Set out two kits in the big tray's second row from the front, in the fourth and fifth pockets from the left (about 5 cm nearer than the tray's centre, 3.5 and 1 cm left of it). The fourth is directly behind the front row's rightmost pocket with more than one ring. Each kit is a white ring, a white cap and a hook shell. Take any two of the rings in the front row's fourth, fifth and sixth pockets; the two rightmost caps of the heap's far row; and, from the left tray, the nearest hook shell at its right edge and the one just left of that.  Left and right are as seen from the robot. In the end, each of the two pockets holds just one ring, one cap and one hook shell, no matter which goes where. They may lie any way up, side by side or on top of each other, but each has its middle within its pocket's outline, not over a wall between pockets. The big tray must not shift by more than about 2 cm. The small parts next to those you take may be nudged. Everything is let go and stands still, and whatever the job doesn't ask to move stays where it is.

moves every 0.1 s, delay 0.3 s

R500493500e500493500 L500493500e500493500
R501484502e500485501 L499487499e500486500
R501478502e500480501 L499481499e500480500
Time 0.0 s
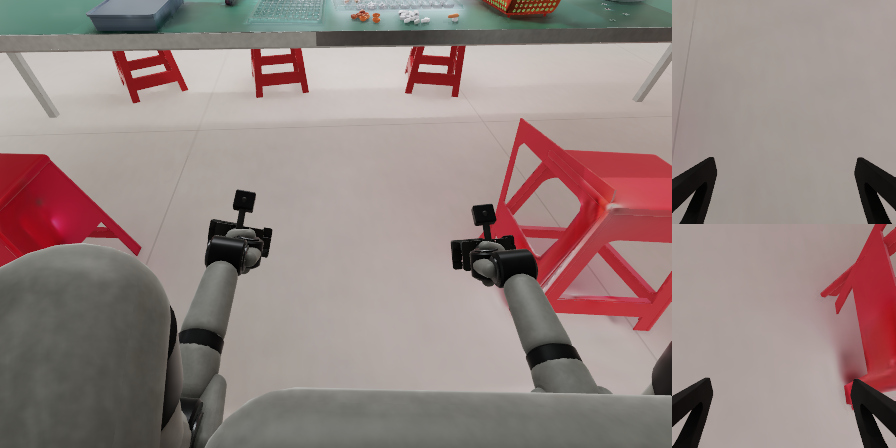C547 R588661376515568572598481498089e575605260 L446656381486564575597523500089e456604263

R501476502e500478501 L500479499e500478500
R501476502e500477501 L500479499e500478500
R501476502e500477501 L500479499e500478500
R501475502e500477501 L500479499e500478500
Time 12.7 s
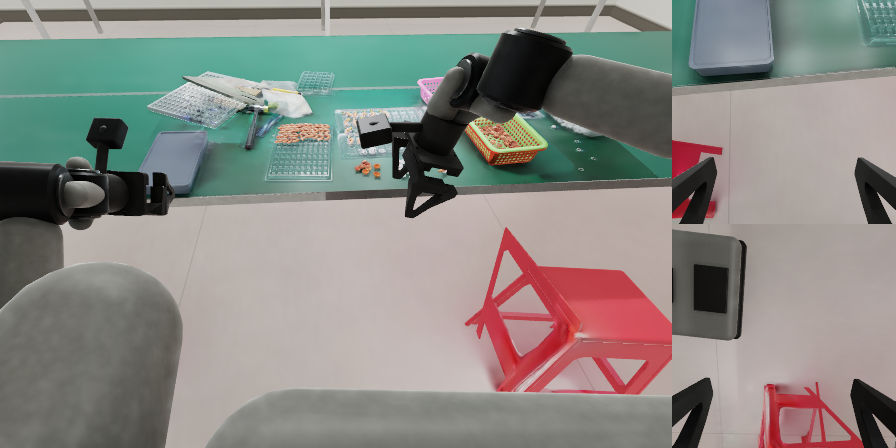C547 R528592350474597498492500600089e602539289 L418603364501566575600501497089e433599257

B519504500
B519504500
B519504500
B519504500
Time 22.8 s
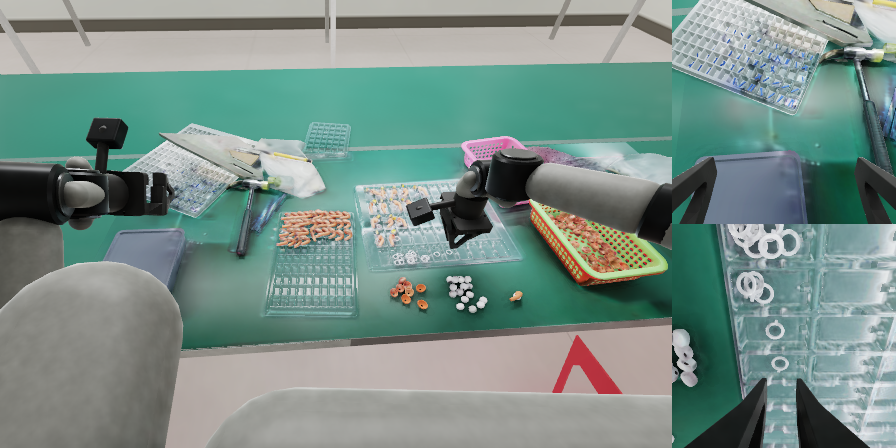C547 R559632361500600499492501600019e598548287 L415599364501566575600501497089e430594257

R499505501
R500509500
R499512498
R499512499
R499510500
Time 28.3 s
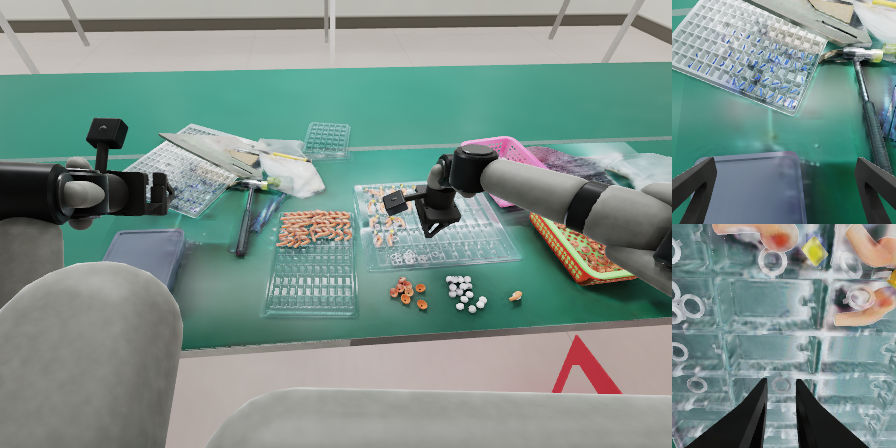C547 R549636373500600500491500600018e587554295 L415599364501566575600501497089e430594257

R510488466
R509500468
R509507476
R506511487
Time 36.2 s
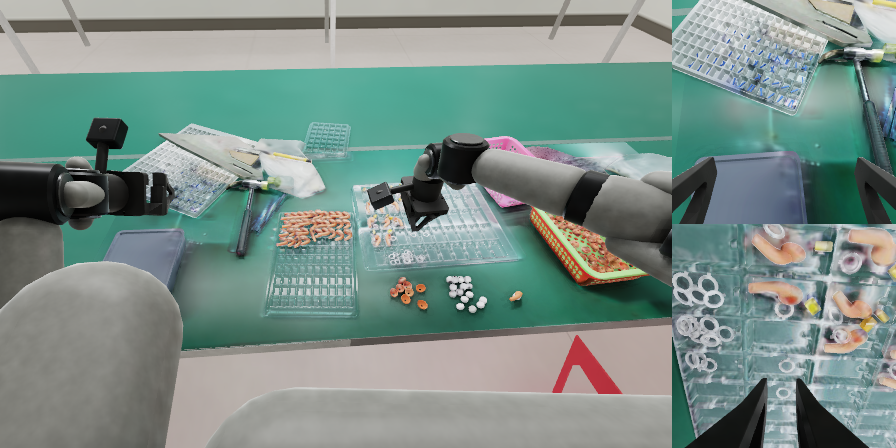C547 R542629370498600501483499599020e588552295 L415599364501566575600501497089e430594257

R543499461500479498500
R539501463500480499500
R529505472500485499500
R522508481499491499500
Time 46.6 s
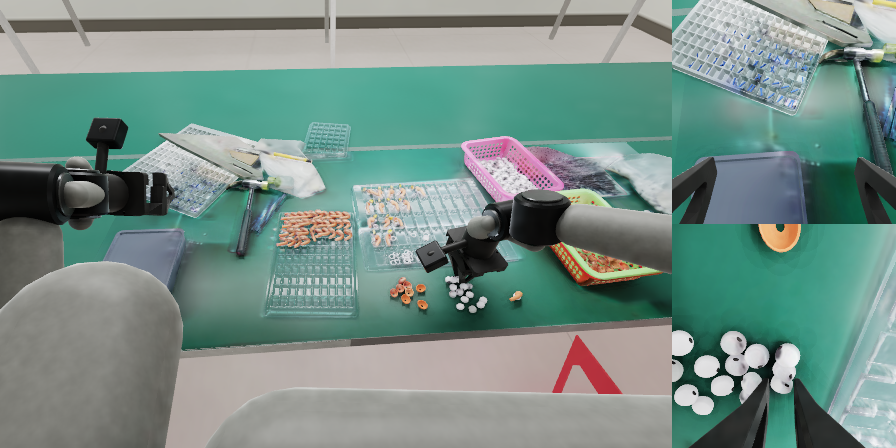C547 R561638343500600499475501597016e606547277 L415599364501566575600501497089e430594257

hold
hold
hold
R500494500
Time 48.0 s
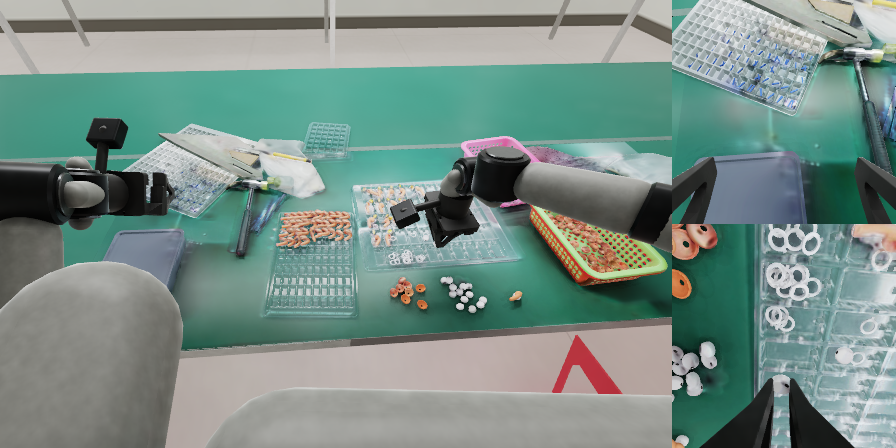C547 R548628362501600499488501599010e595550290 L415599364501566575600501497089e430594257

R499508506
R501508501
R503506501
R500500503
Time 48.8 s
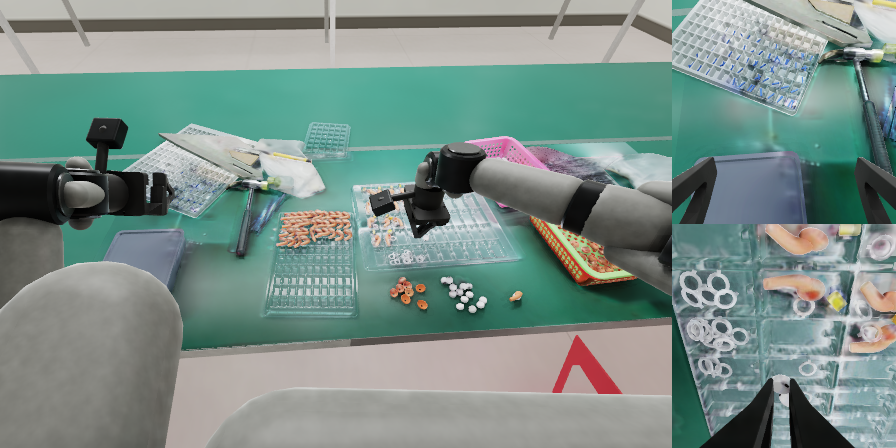C547 R543633368500600498492502600010e586555296 L415599364501566575600501497089e430594257

R501497503
R501498502
R501498502
R501498501
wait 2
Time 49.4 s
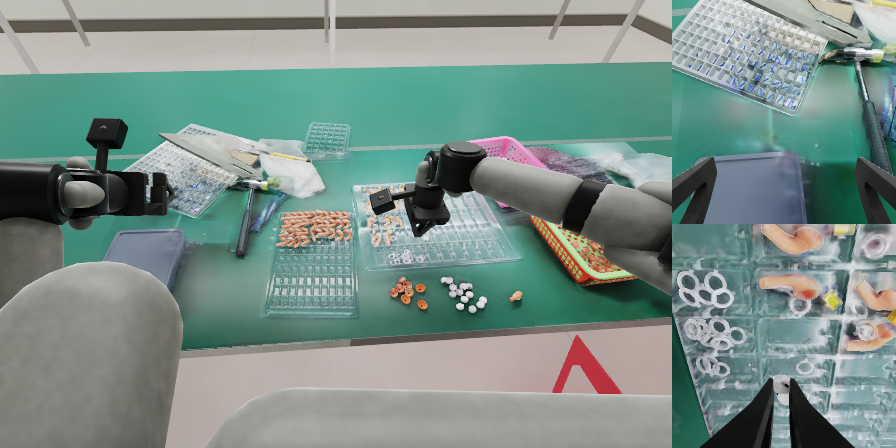C547 R543633369500600499493501600010e586555296 L415599364501566575600501497089e430594257

hold
R500502500
R501506501
R501509500
R499511499
R498508499
R498506499
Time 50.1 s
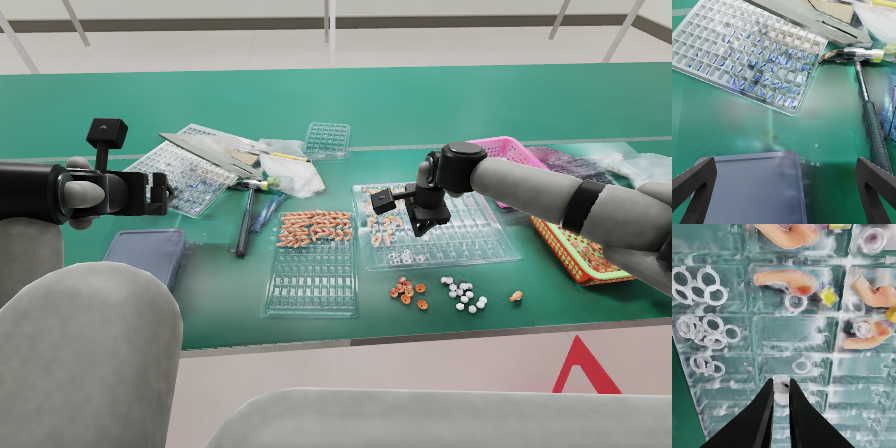C547 R544634369500600499493501600010e586556296 L415599364501566575600501497089e430594257

R499502500500499500508
R499501500500500500508
R499500500500500500507
hold
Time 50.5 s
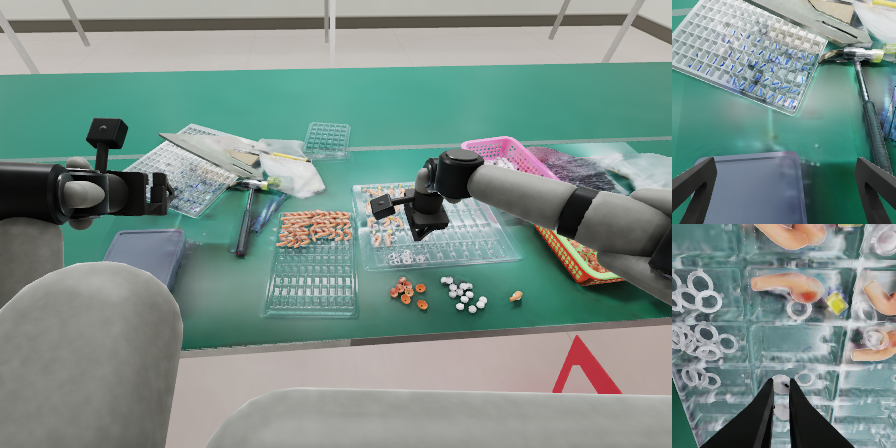C547 R543637369500600499492501600011e585557296 L415599364501566575600501497089e430594257

hold
hold
hold
R500495500
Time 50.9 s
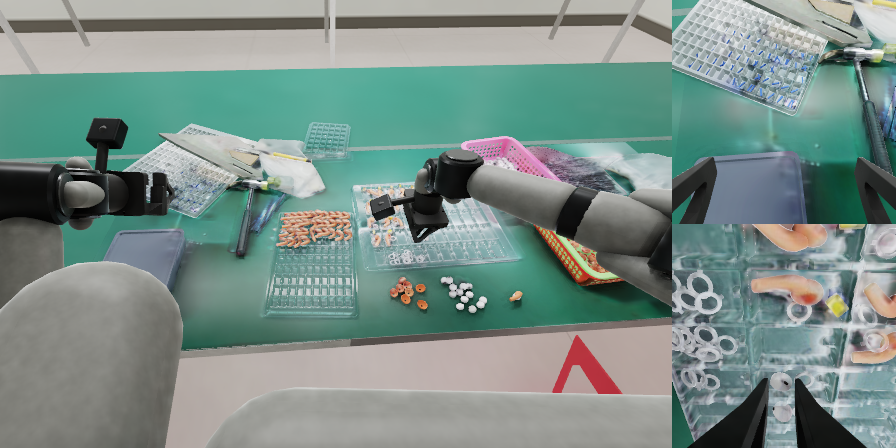C547 R543637369500600499492501600017e585557296 L415599364501566575600501497089e430594257

R500490500
R491474499500497500500
R482460498500494500500
R467461497500488500489
R457472493499484499489
R445484489498481499500
R437488489499478500506
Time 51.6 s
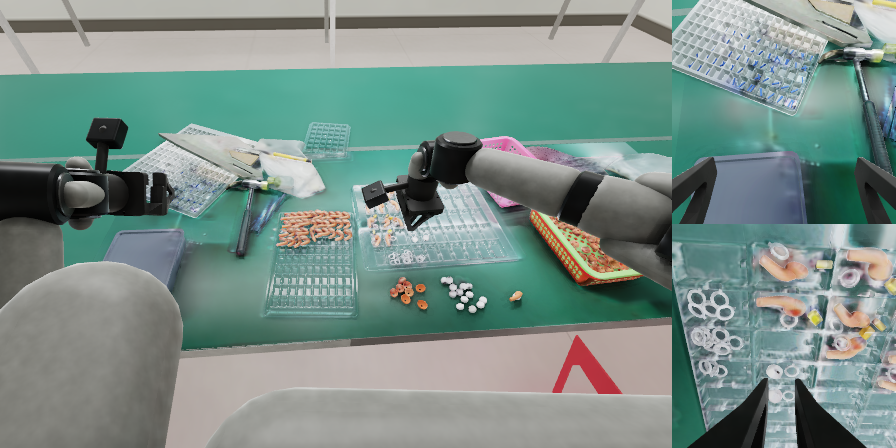C547 R537626370499600501486499599014e584554297 L415599364501566575600501497089e430594257

R441493492499479500505e467490515
R446498492499481499505e465490513
R460502494500487499505
R469504496500490500505
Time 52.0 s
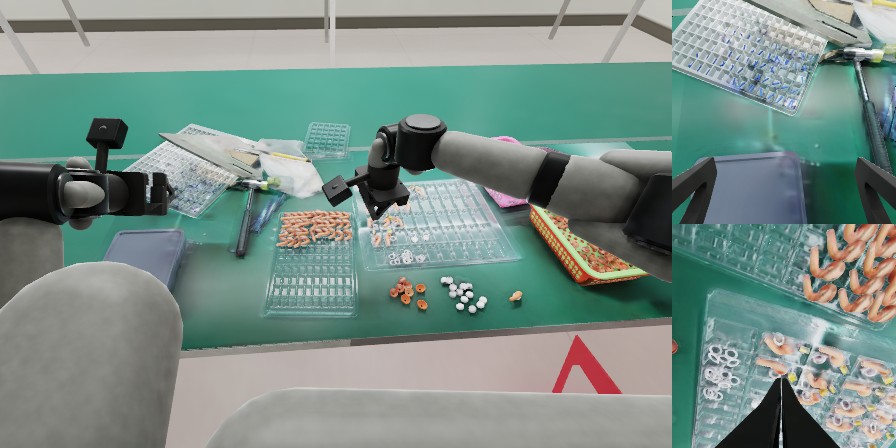C547 R514620368499600499458500591001e575550302 L415599364501566575600501497089e430594257

R487510498500495500505
R497513498500498499505
R501512497500499499505e497497500
R502510497499499499505e497495501
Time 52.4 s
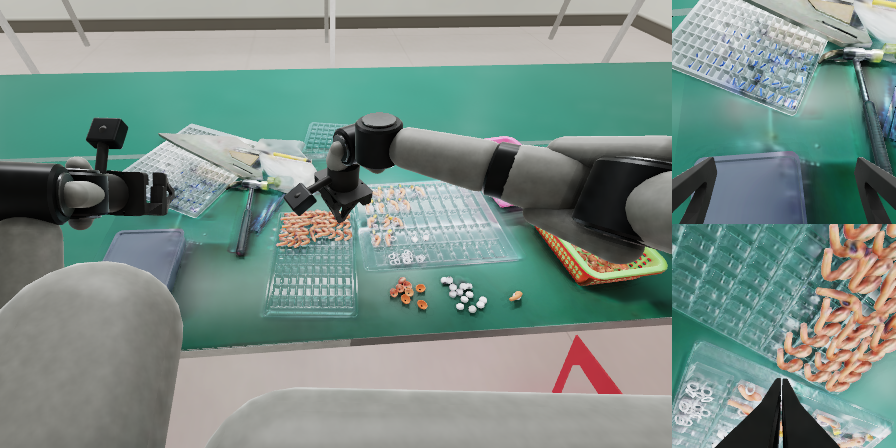C547 R500621367499600500446500584001e566550306 L415599364501566575600501497089e430594257

R499503497499499500505
R498498499500499500505
R498498499500499500505
R499498499500499500505
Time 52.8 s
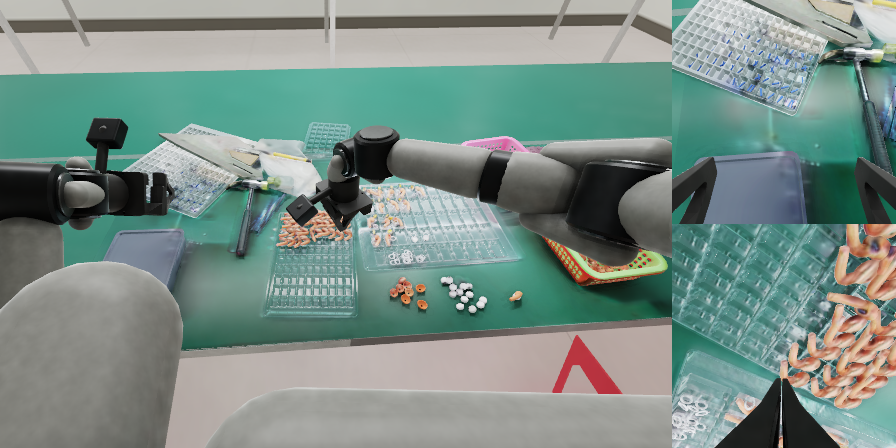C547 R502626366500600499446501584001e565550306 L415599364501566575600501497089e430594257

R499498499500499500505
R499498499500499500505
R499498499500500500505
R500499499500500500505
R500500499500500500505
R500500499500500500505
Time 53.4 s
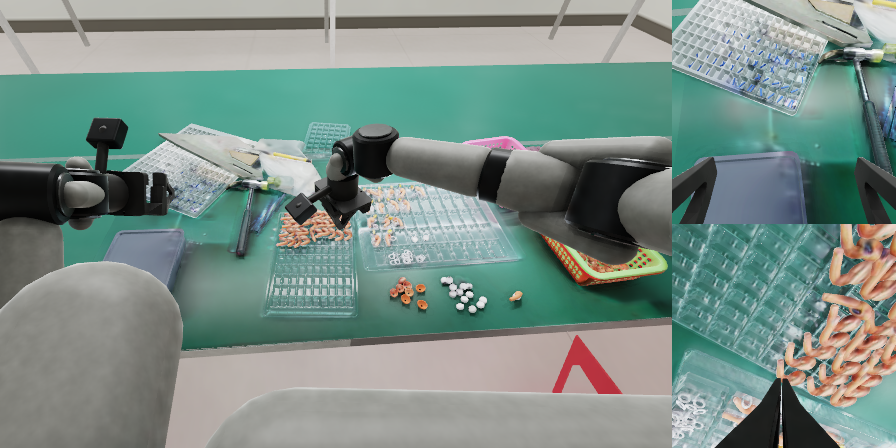C547 R502625367500600499446501584001e565550306 L415599364501566575600501497089e430594257

R500500499500500500505
R500500499500500500505
R500499500500500500505
R500499500500500500505
R501499500500500500505
R501507498500503500505
R500515496500506500505
R500522496499505500505
R499525496499502500505
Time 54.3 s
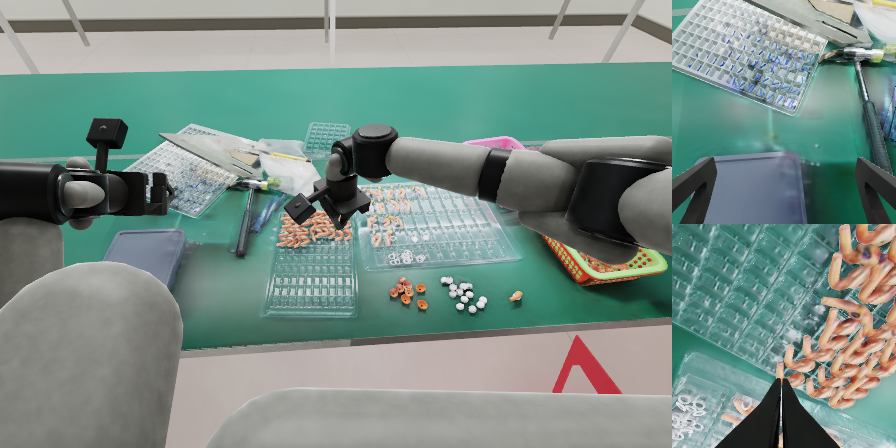C547 R501626366500600500446500584001e565550306 L415599364501566575600501497089e430594257

R500518499500500499505
R500513499500500499505
R498506500500499500505
R499503500500499500505
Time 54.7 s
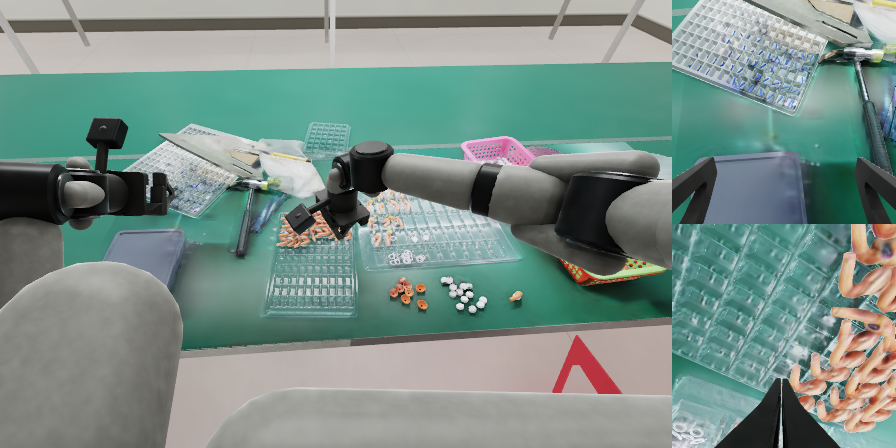C547 R502634365500600499451501587001e563553305 L415599364501566575600501497089e430594257

R500501501500500500513
R500501501500500500513
R500500501500500500508
hold
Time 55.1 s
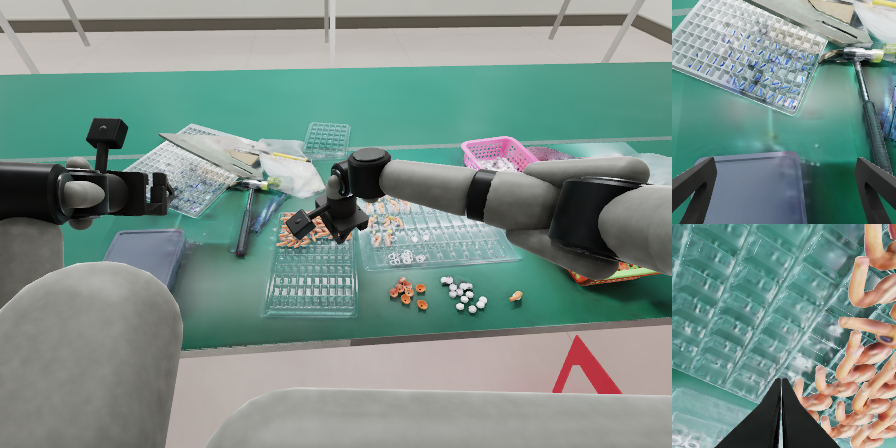C547 R502635365500600499451501587006e563555305 L415599364501566575600501497089e430594257

hold
hold
R503500501
R505500503
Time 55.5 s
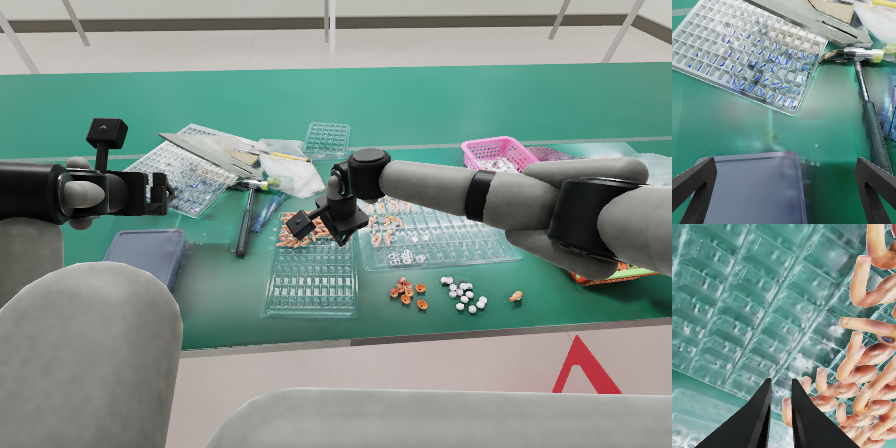C547 R502636365500600499450501587013e562555305 L415599364501566575600501497089e430594257

R509500506
R511499508
R509499507
R510501506
R507501505
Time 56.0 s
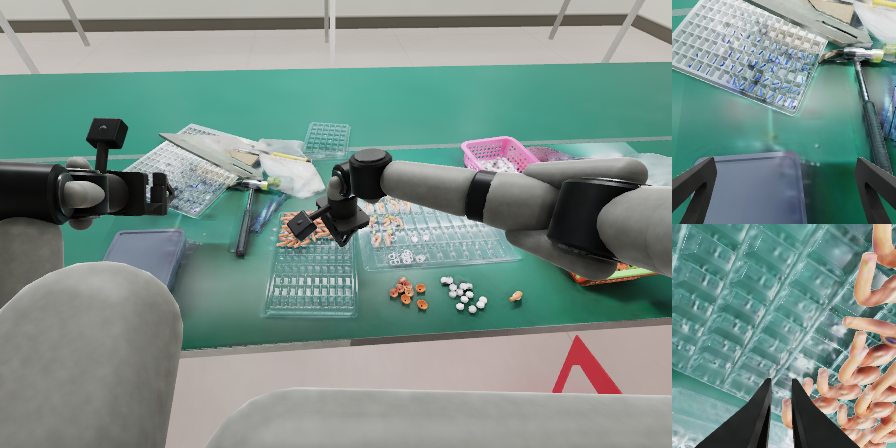C547 R502636366500600498449501586013e563555305 L415599364501566575600501497089e430594257

R506501504
R505501502500501500493
R505500502500501500493
R505500501
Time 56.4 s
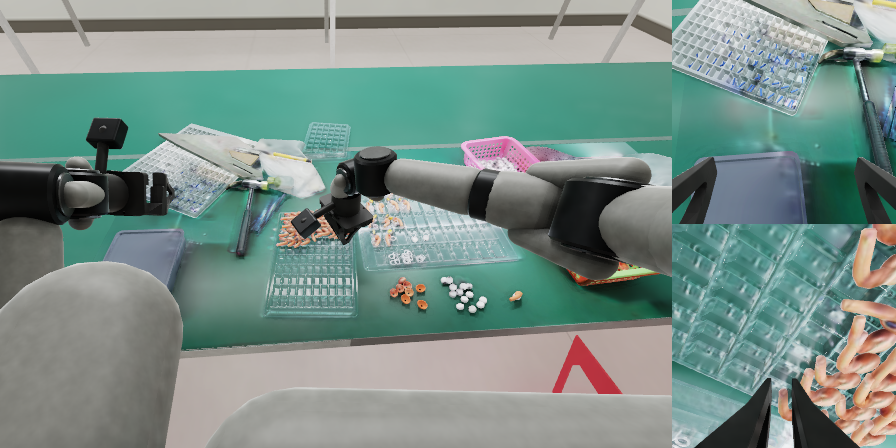C547 R504636367500600499449501586013e563555305 L415599364501566575600501497089e430594257

R505501501
R504500501
R503501500
R503496500
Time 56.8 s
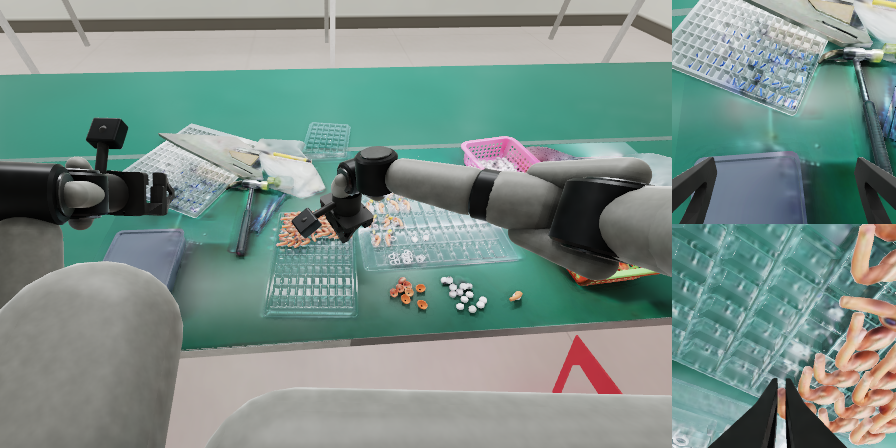C547 R504636367500600499449501586005e563555305 L415599364501566575600501497089e430594257

R502491500
R510481501
R516473501
R532472504
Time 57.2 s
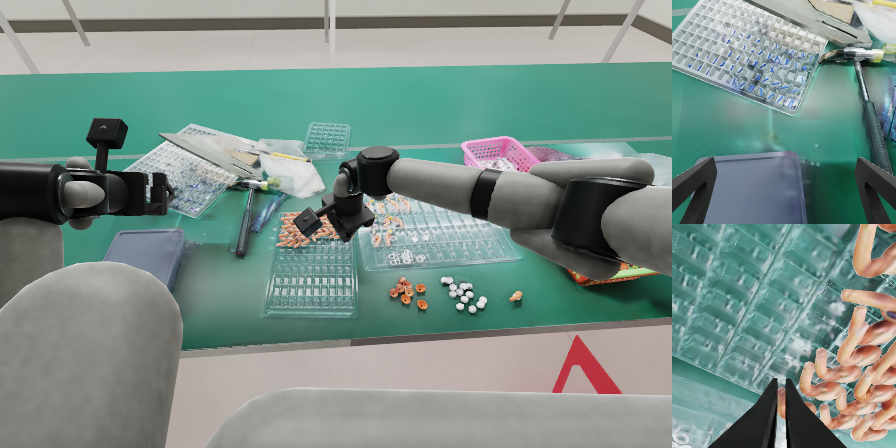C547 R505636367500600499449501586005e564554305 L415599364501566575600501497089e430594257

R545478504
R558485505
R562489505
R557493505
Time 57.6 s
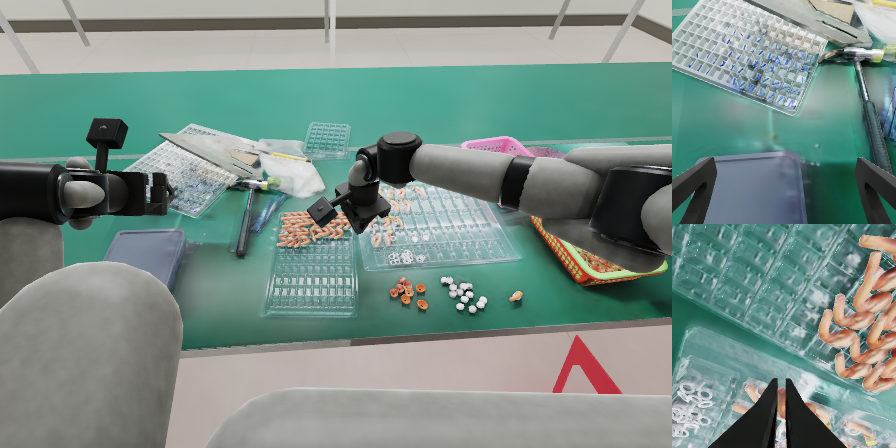C547 R516628368499600499449501586005e574549302 L415599364501566575600501497089e430594257

R551495505
R535499504
R524503503
R509507502
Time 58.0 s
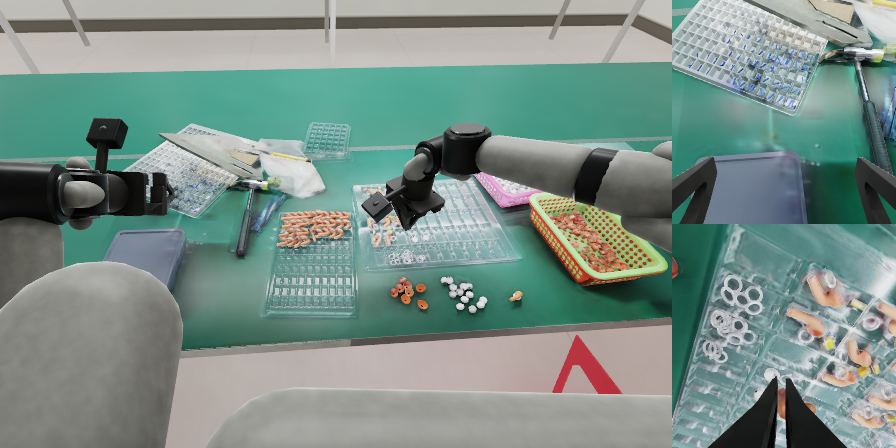C547 R541627368501600498450502587005e586545297 L415599364501566575600501497089e430594257

R498510500
R494507501
R491503502
R491499502
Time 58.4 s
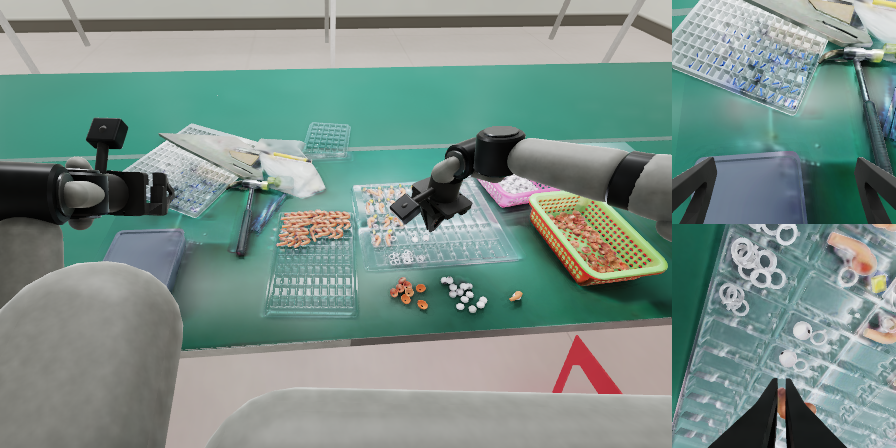C547 R550630369501600498451502587005e590544295 L415599364501566575600501497089e430594257

R492497502
R493496502
R493496502
R493496502
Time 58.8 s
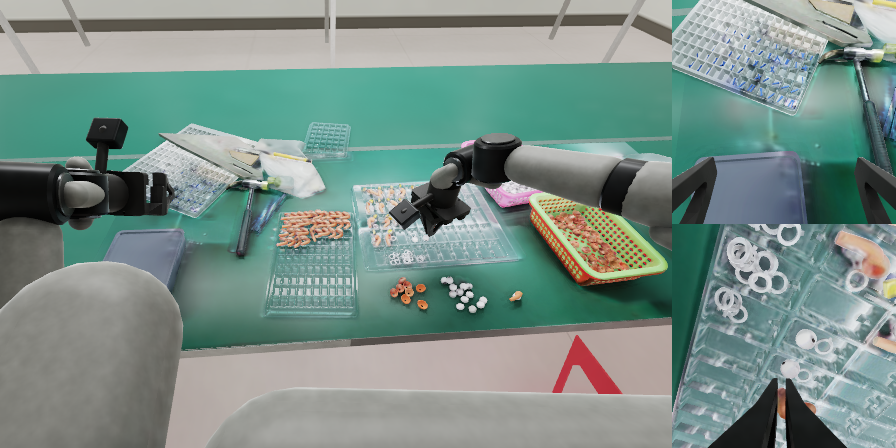C547 R549632368501600498451502587005e589546295 L415599364501566575600501497089e430594257

R494497502
R497497502
R498497501
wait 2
R499502498
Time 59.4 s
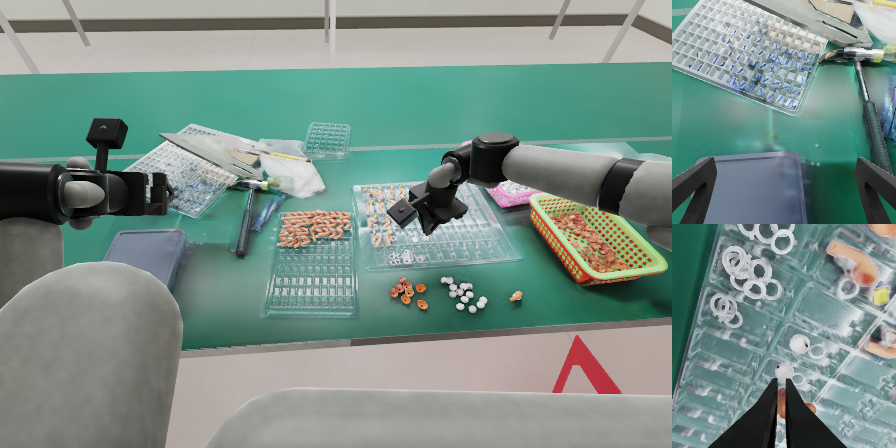C547 R548632369500600498450502587005e589546295 L415599364501566575600501497089e430594257

R498504497
R499506497
R500509497
R500508498
R500507498
R502504499500500499507
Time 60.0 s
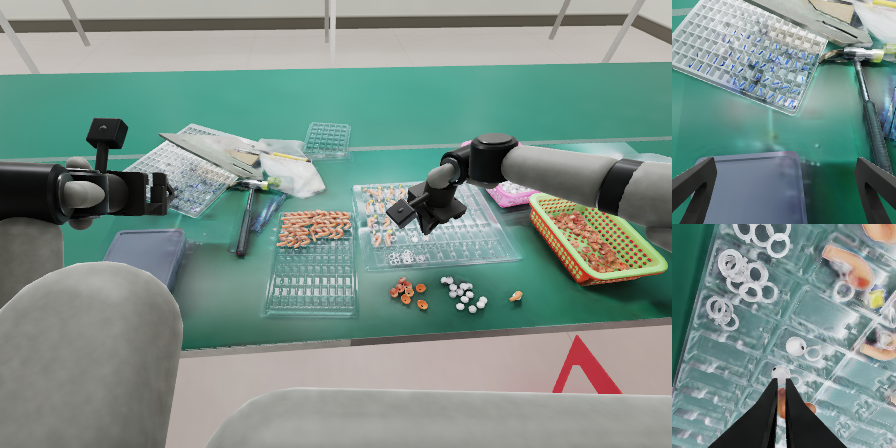C547 R547633369500600500450500586005e589546295 L415599364501566575600501497089e430594257

R502503498500500500507
R502502499500500500505
R502502498
R501502497
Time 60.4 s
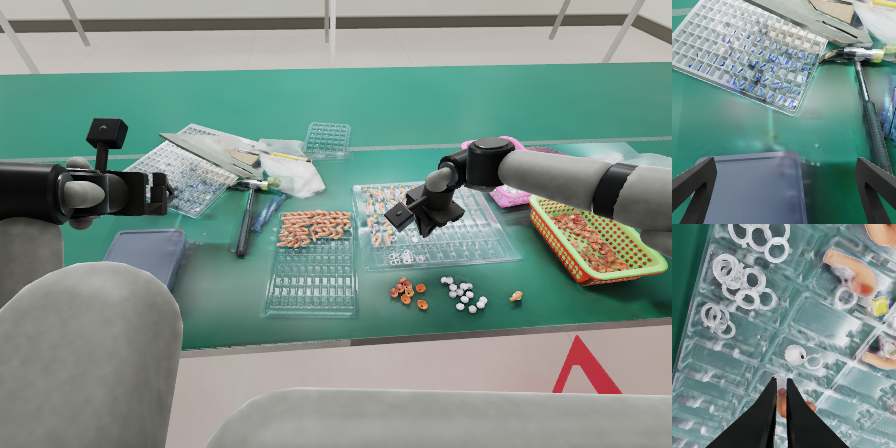C547 R547634369500600500450500586008e588547296 L415599364501566575600501497089e430594257

R502502497
R501496498
R501491498
R493484498
R488480499
R474480499499502499500
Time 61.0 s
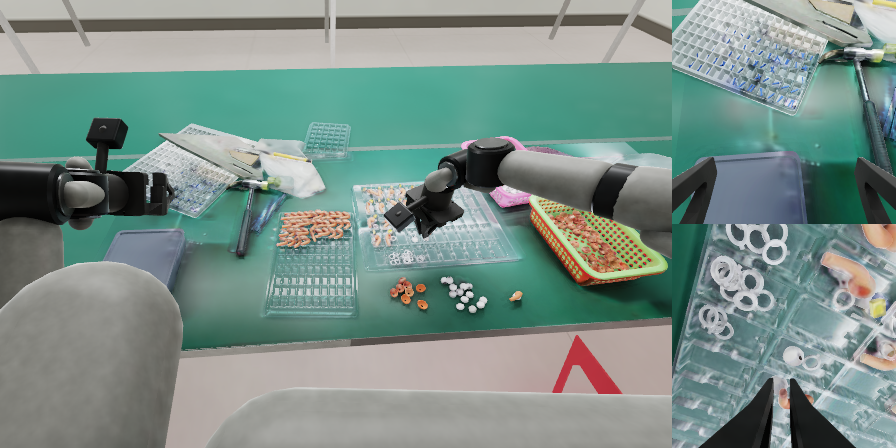C547 R546634369499600500449499586010e588547296 L415599364501566575600501497089e430594257

R463484497499504499500
R446488494499503500500
R438490493499502501500
R438494494500502500500
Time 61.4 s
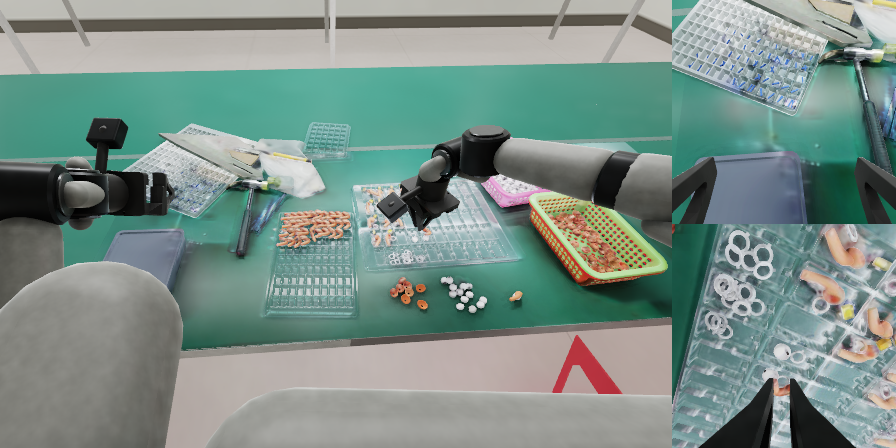C547 R541628369500600500452500588010e587545297 L415599364501566575600501497089e430594257

R440497495500503499500
R446500495499503499500
R451501495499503500500
R465505495
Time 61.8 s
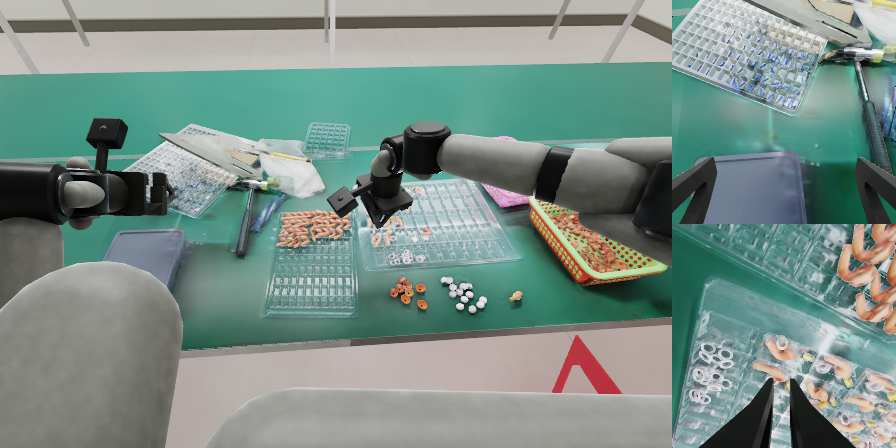C547 R518625368499600500456500590010e576547302 L415599364501566575600501497089e430594257

R477508495
R490511496
R499513498
R502512498
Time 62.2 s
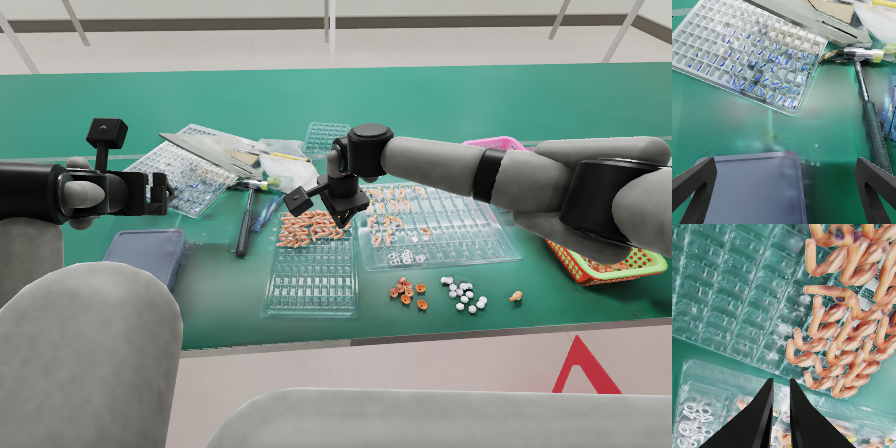C547 R500625368499600500458499591010e563550306 L415599364501566575600501497089e430594257

R501509499
R498503499
hold
hold
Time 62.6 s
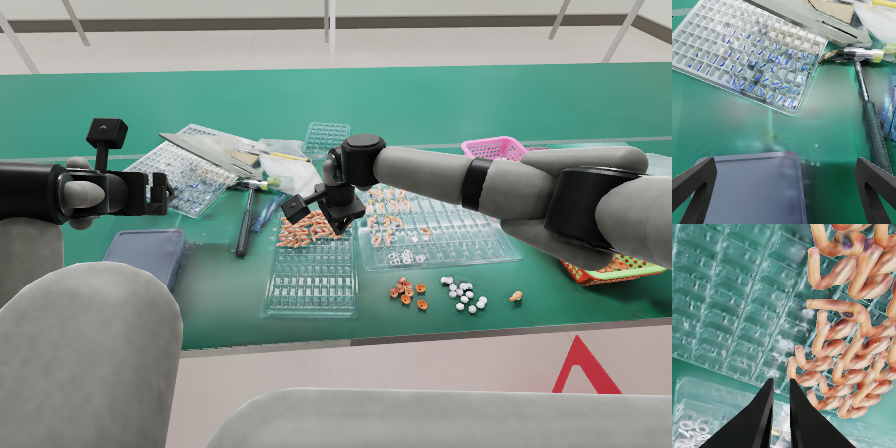C547 R500630367500600499460501592010e561552306 L415599364501566575600501497089e430594257

hold
R495501498500503500496
R491501497500505500500
R488504496500507500500
R488506497500507500500
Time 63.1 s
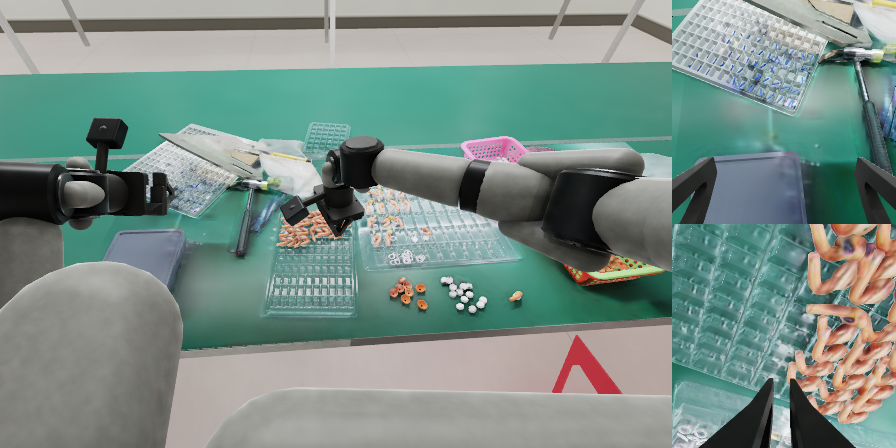C547 R500631367500600499460501592009e560553306 L415599364501566575600501497089e430594257

R493509497500504500500
R497510498
R501508500
R502506500
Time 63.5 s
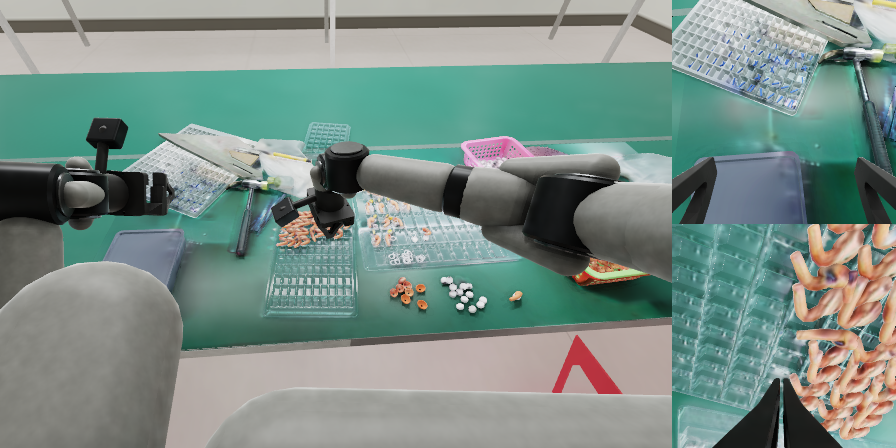C547 R495633366499600499467500594002e556555306 L415599364501566575600501497089e430594257

hold
hold
R499499500500500500518
R499499500500500500518
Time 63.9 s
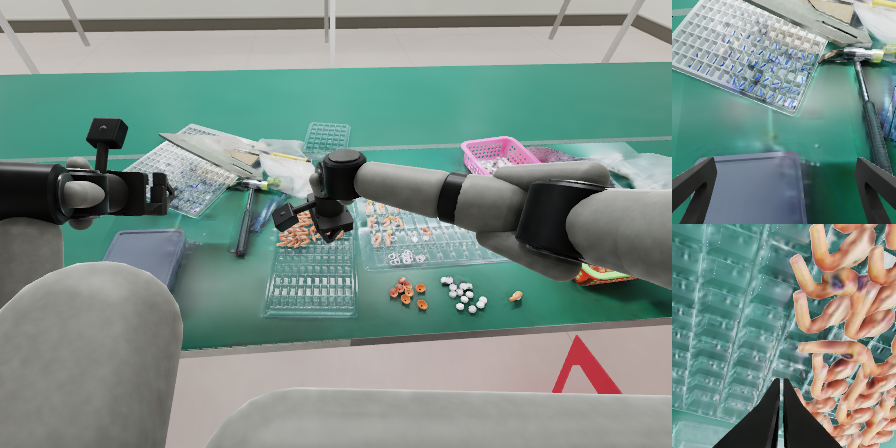C547 R496636366500600499469501595002e555556306 L415599364501566575600501497089e430594257

R500499500500500500511
hold
hold
hold
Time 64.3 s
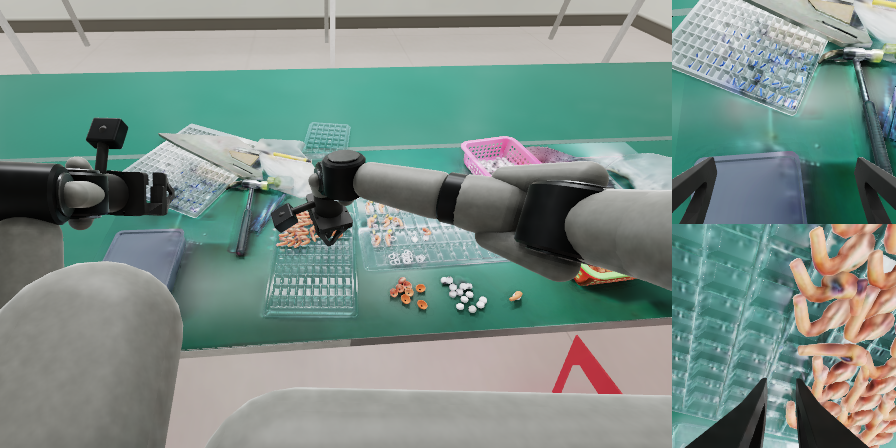C547 R495636366500600499468501595019e555556306 L415599364501566575600501497089e430594257

R503500501
R506500502
R509499504
R512500505
R511501504
R509501504
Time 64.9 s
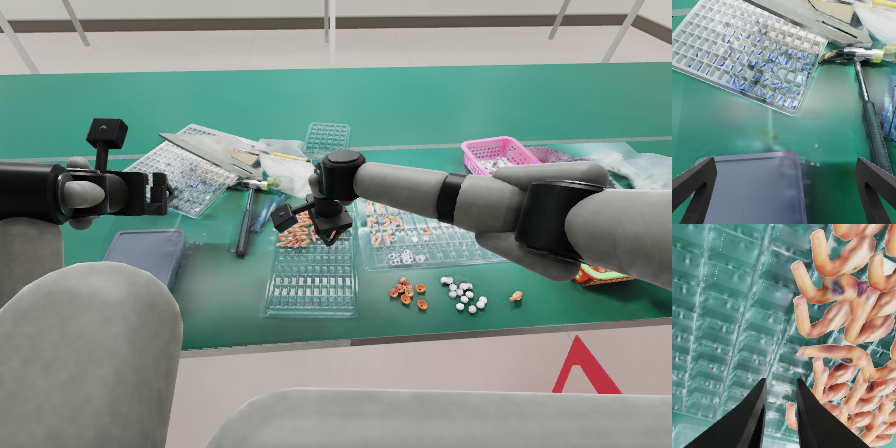C547 R496636366500600499468501595019e555556306 L415599364501566575600501497089e430594257

R508500504
R508501503
R507501503500501500487
R506501503500501500487
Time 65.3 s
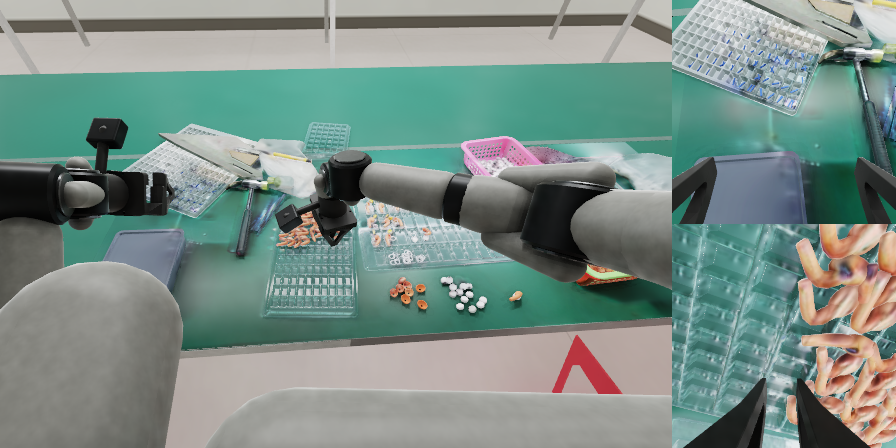C547 R497636367500600500466500594019e557556306 L415599364501566575600501497089e430594257

R506500502500502500494
R505501502
R505501502
R505501501
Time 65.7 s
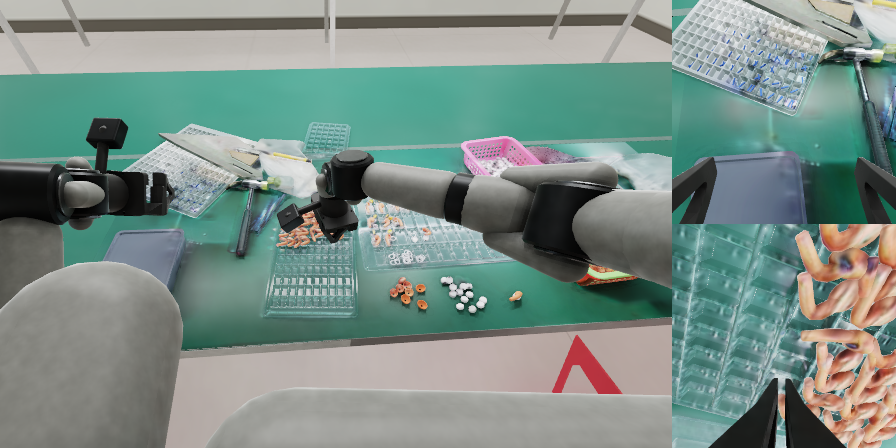C547 R498636367499600500466500594005e557556306 L415599364501566575600501497089e430594257

R504496500
R503490500
R510481500499499499500
R515473500499497500500
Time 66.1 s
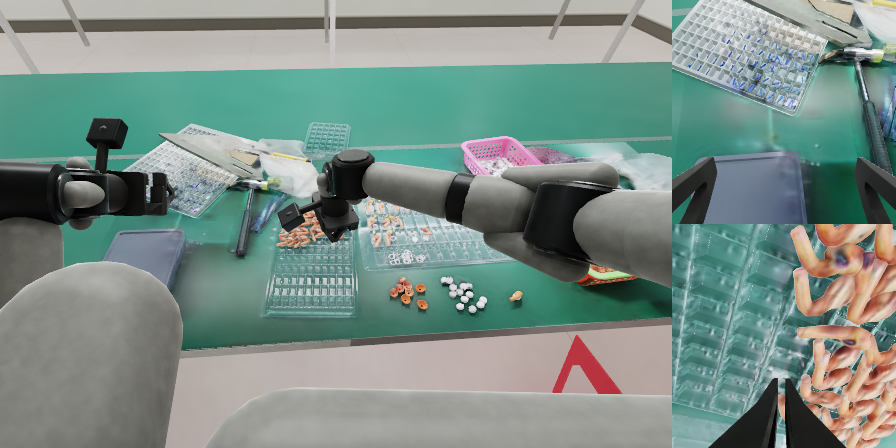C547 R498636367499600500467500594005e558556306 L415599364501566575600501497089e430594257

R529472502500494500500
R543478501500493500500
R556486502500493499500
R560490503500492499500
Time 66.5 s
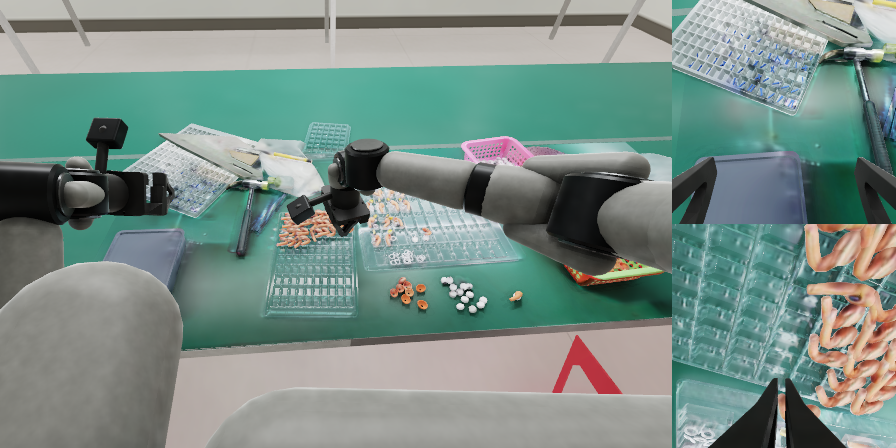C547 R506629367499600500464500593005e566552304 L415599364501566575600501497089e430594257

R555493503500492500500
R549495504501493500500
R534500502501494501500
R521502501501495501500
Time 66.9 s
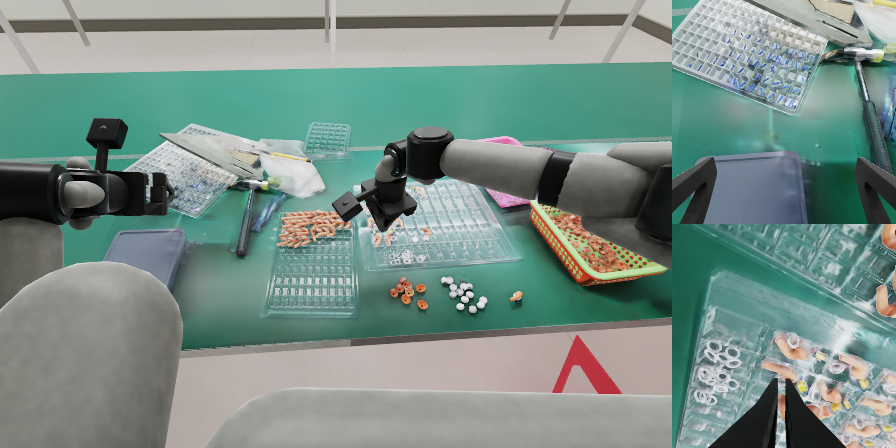C547 R529627367501600498454502589005e581547300 L415599364501566575600501497089e430594257

R506505502
R497509500
R493508500
R491504500
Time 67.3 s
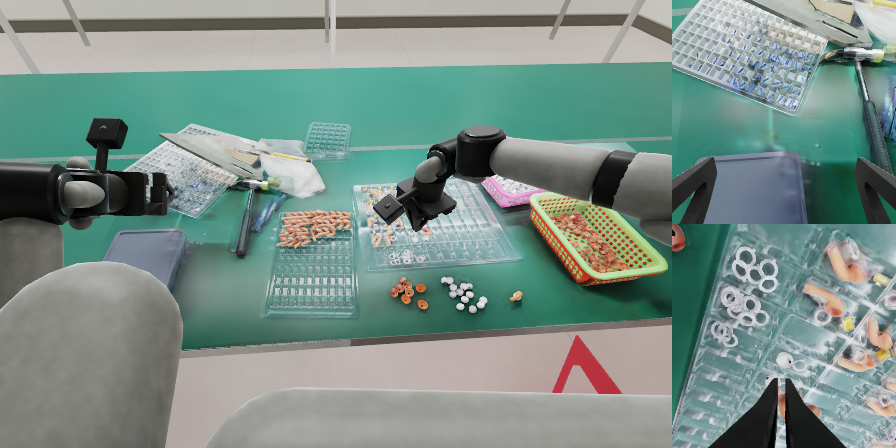C547 R542629368501600499450501587005e588545296 L415599364501566575600501497089e430594257

R491500501
R492498501
R492497501
R491497501
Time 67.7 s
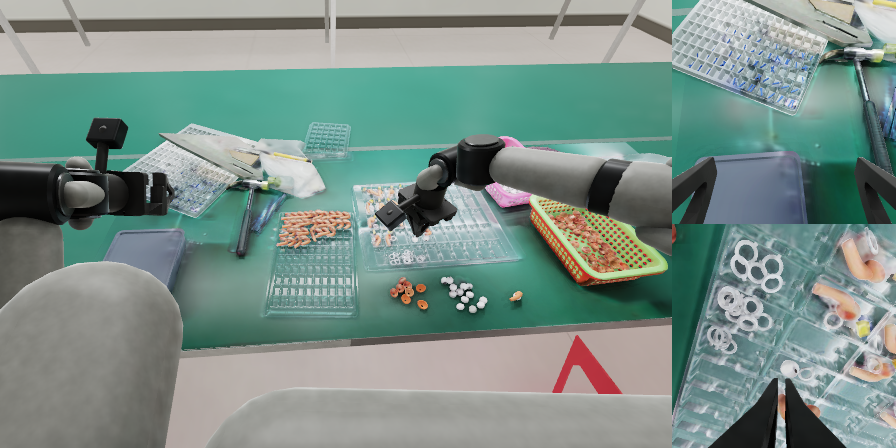C547 R543632367501600499450501587005e588546296 L415599364501566575600501497089e430594257

R491497501
R493497501
R497497501
R499498501
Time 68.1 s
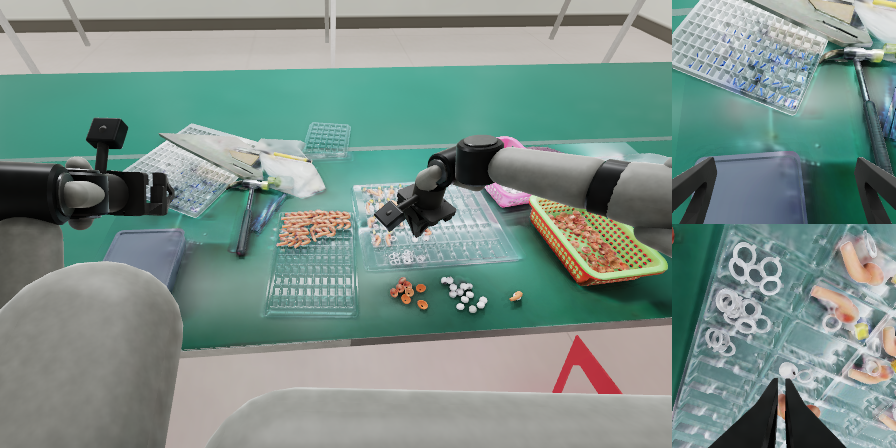C547 R542632368500600499450501586005e587547296 L415599364501566575600501497089e430594257

R499498501
R499498500
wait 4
R498502500
R496505500
R496507500
R500509499
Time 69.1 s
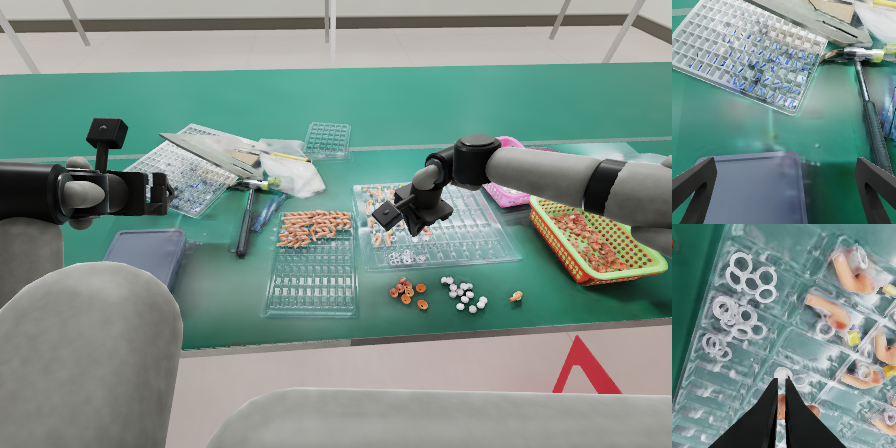C547 R541632368500600499449501586005e587547297 L415599364501566575600501497089e430594257

R502507499
R502505499
R501503500499501500507
R501502500499501500507
